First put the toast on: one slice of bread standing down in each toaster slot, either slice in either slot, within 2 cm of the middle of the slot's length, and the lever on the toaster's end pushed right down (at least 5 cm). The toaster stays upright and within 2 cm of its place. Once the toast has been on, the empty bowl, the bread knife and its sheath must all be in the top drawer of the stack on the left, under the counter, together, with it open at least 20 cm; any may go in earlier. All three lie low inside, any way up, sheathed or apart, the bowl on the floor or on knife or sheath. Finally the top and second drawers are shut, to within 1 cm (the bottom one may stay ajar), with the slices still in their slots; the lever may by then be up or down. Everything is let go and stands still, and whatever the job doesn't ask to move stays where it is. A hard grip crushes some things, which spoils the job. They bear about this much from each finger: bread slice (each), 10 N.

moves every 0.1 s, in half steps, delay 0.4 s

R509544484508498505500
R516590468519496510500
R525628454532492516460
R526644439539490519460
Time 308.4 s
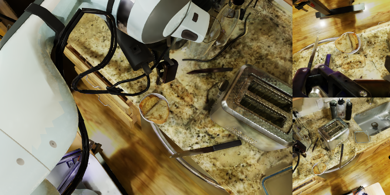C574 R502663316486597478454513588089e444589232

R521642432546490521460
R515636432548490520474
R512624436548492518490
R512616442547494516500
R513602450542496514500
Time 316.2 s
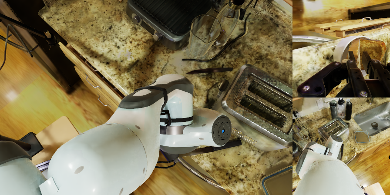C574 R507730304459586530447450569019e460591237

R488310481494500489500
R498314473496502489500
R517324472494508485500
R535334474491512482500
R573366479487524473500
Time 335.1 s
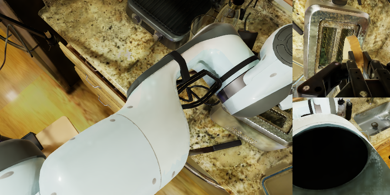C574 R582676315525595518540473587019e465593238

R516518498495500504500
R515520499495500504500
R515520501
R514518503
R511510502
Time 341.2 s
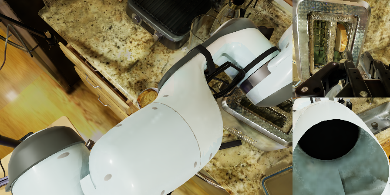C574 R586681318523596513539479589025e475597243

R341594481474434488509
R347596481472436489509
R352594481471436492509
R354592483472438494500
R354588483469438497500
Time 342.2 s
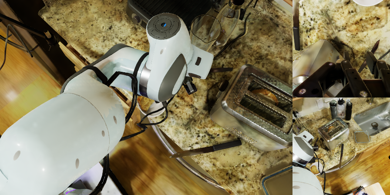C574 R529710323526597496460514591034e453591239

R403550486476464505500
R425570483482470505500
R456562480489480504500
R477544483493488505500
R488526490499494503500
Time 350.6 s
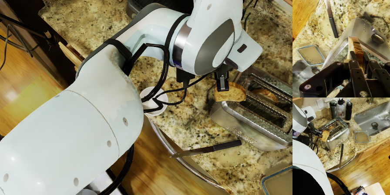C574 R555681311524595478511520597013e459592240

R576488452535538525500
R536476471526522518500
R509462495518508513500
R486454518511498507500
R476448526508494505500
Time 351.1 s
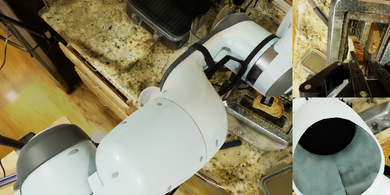C574 R585687304511599488548505588013e480599244

R475448524508494503500
R476450522508494503500
R480456514507494502500
R484466504
R488480496
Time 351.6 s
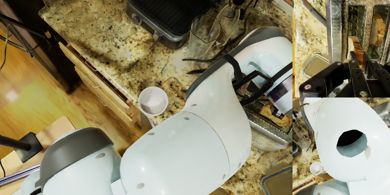C574 R590689300505600494555502583013e485601243

R493494492
R495504493
R497510493
R498510494
R499506498
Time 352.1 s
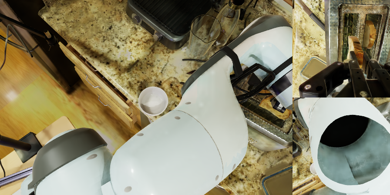C574 R588682303505600498553500585013e483600243

hold
R503498503
R503496503
hold
hold
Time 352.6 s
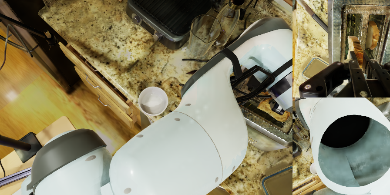C574 R587684301504600497553501585013e483600242

hold
hold
hold
R500514500
R501528502
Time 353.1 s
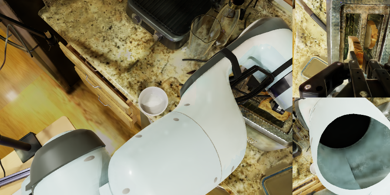C574 R588683302505600498553500585013e482600242

R501548502
R503562501
R505574502
R507584502
R510590503
R511594502
R514584503
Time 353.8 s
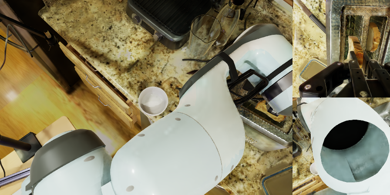C574 R587689302505600498553499585013e483600242

R516574503
R516550503496504500500
R516530503495504498500
R516516503495504498500
R516510503495502498500
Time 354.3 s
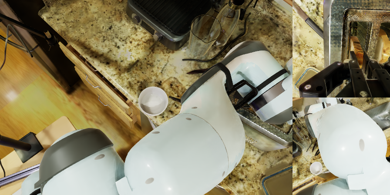C574 R586704302504600499552498585013e485601243

R516508503495502498500
R516508503495502498500
R516508503495502498500
R515508505
R513508506
R508504505
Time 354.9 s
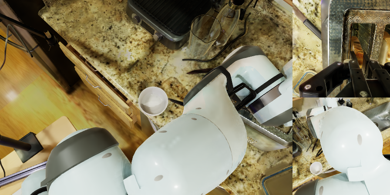C574 R586708302503600499553499585013e487603243

R505500502
hold
R497496497
R494496496
R494496496
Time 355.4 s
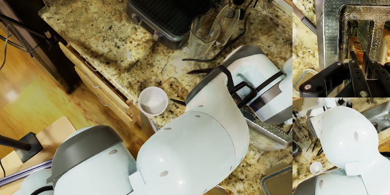C574 R588709302505600498553500585013e488604244

R494496496
R494496496
R495496498
R495496498
R497496499
R497496499
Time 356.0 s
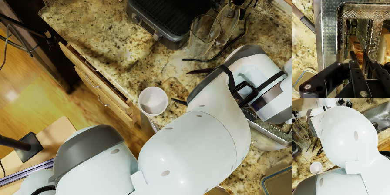C574 R588709302504600498554500584013e489604244

R497496499500500500505
R497496499500500500505
R497496499500500500505
hold
hold
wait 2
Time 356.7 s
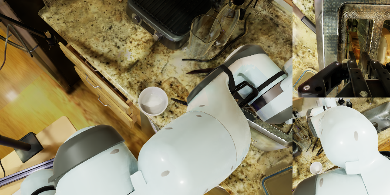C574 R588709302504600497554500584018e489604244

R497504499
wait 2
R497488499
R498472501
R496420501
R496374506
R487340518501500497500
R478328532
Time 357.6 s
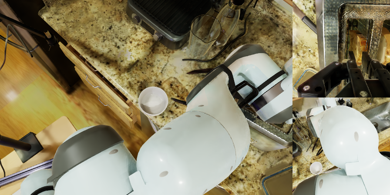C574 R588708302504600497554500584018e488604244

R451386562500500494500
R428448587498500490500
R415534597496502489482
R412592589492502486482
R413618576488500479482
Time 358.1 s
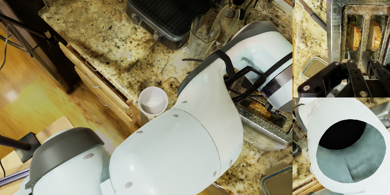C574 R586685303507600495554501584018e481600243

R413620563484500474500
R432602547486498473500
R452584537486498475500
R487584522494498483500
R513594512498498490500
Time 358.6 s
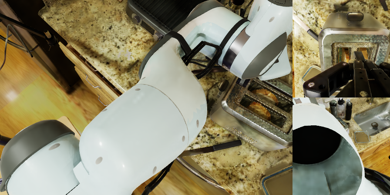C574 R570691320515598489554501584001e475598247

R524576508
R524554508
R519544512
R515542516
R513548517
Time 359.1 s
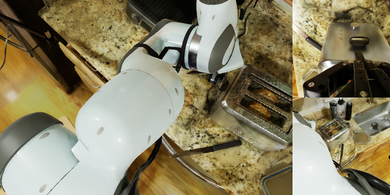C574 R561706324527594480554502584001e473598250

R510558515
R509562514
R509560514
R509566514
R510574515
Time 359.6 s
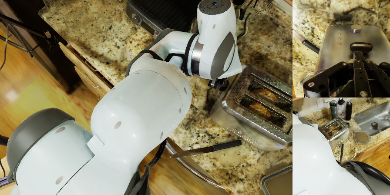C574 R562714324527594480554502584001e477600252

R509582514
R509592514
R509578514
R509558514
R509540514
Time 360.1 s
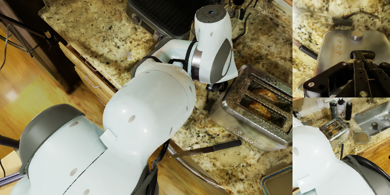C574 R562722324528594480554502584001e480603254

R509528514
R509524514
R509522512
R508518510
R507512508
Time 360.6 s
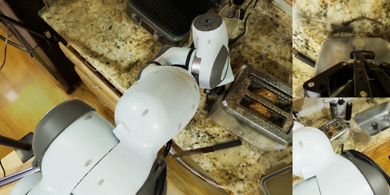C574 R562730324528594480554502584001e483605256

R507504506
R506502504
R504500500
hold
hold
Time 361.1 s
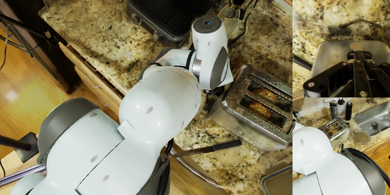C574 R563732325528594482553501585001e484607257

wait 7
R501480497
R501460497
R499436498
R492416497
R481394496
R467378498
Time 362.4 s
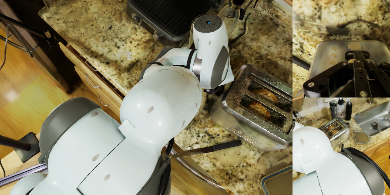C574 R564732326528594482554500584001e484607258

R411414513506478504500
R357458529514456503500
R307496528520444501500
R285512513521442499500
R283506492518442495500
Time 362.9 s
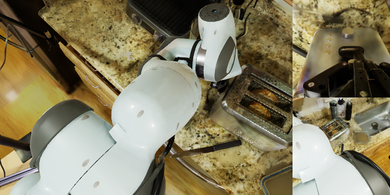C574 R567720328531593482554499584001e481604256

R292498481514444491500
R298496474510442488540
R303500470508444486540
R308508468503442486540
R313516468501442485529
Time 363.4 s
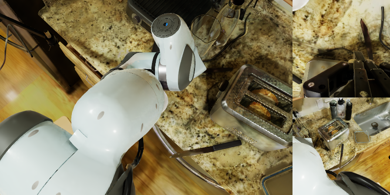C574 R537724339532595506524486596001e470597251

R319522468498438484516
R326528470495436482500
R332536474492432479500
R336542479491428478500
R339554486488422475500
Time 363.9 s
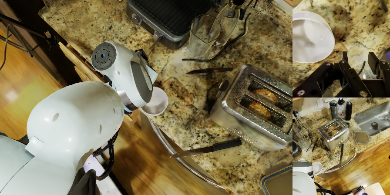C574 R500731339531592523483481597041e459593247

R343568491487418471500
R352578498483416466500
R360582508484416463500
R373582520483414461500
R385584524482412458500
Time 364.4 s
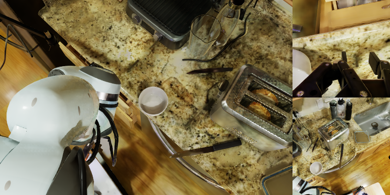C574 R467740337528590534437490577042e456594251

R403584532480412454500
R415582536481414450500
R432580545481416445500
R444576551482418442500
R464572563482424436500
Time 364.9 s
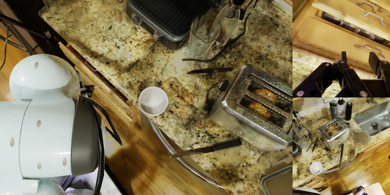C574 R441756338528588540406515531042e458602267

R480566572485428431500
R500556585488438430500
R512546594490446429500
R524540598494460438500
R528534601497472446500
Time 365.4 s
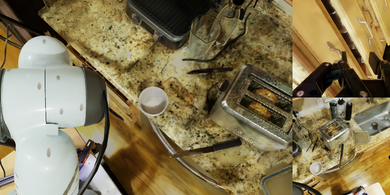C574 R429773346535582545415548479042e455618286

R519518574499484464500
R511500545500490478500
R502484523500494489500
R501472513501496491500
R501464508502496493500
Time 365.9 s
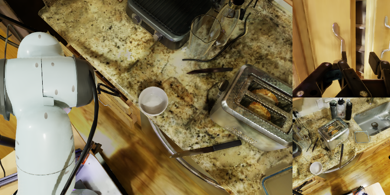C574 R432785361551568553449573455042e447634298

R498464507502496493500
R497466503500498496500
R496470501
R499476498
R505484492
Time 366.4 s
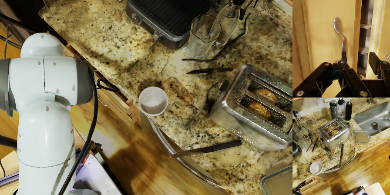C574 R434788365553565554454576454042e445639300

R508492486
R507498485
R505500490
R502502495
hold
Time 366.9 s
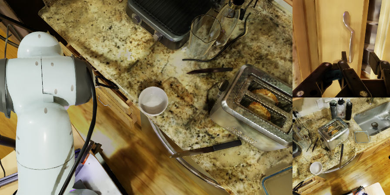C574 R433784367553564556456577454042e445637299

hold
hold
hold
hold
hold
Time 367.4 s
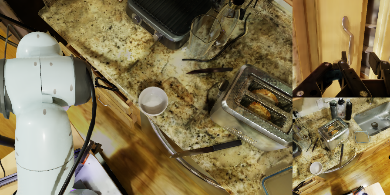C574 R433783365554564555455577454042e445637299

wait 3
R509516514
R519530523
R527542532
R532558539
R519556533
R505552526499494503500
R494544517499492503500
R487538511501492502500
R482532503497492503500
R475528497496494506500
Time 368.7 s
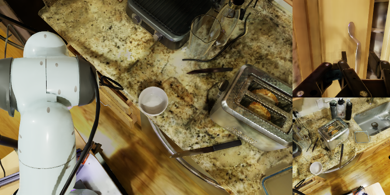C574 R439786369556564553455577455042e447639300

R461524481486490514500
R448522464477486519500
R444516448472484521500
R434512433467482525500
R422512418467480525500
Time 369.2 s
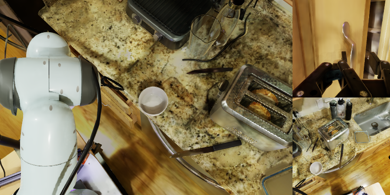C574 R438789368554565553454576454042e448641301

R412512409469480525500
R411512406470480522500
R410512404471480520500
R429512424478484515500
R450514446485488512500
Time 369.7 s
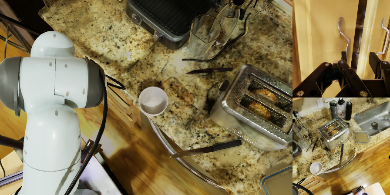C574 R431789363543577546451563440043e452637299

R468514465490492508500
R481514477492494507500
R486484480494496507500
R490456478494498507500
R504418464496514519500
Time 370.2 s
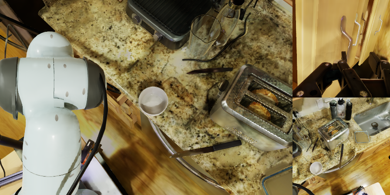C574 R421788352533585540451552430043e452633297

R521384454501528530500
R544362447504544539500
R566352443507556542500
R581378454510570543491
R587406465510582543491
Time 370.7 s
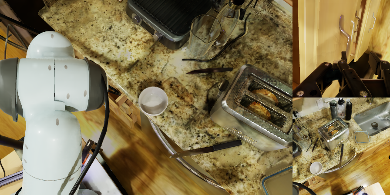C574 R418784349528589536446546430043e454629294

R586446484509592541480
R581474499507598542488
R577492511507602542478
R575500518508604544488
R577504522508604544478
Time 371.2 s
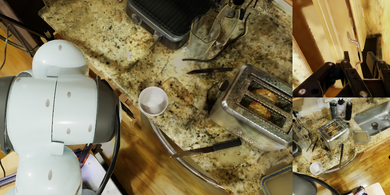C574 R430764342514594531413527460034e463611277

R577506528507604547487
R553508527505572535489
R526512524504542522500
R504516522502520512500
R493514520501510508500
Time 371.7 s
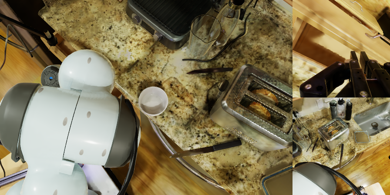C574 R445761342509595528403502524007e471608271

R491512521502506506500
R493510522501504504500
R494510519
R496508512
R500506506
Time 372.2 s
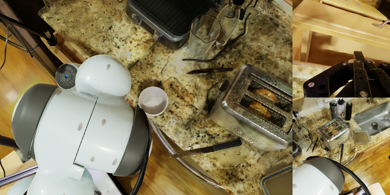C574 R451761343506596528411492545001e476610270

R503504501
R504500499
R504498499
R503496497
R503496497
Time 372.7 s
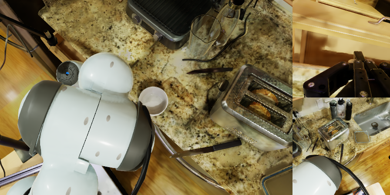C574 R450762346504596528412490547001e477612272

R503496497
R503496497
R503496497
R503496497
R503496497
R511518502
R520538507
R518564508
R508586510
R495578510
R487560511500500506500
R481536505
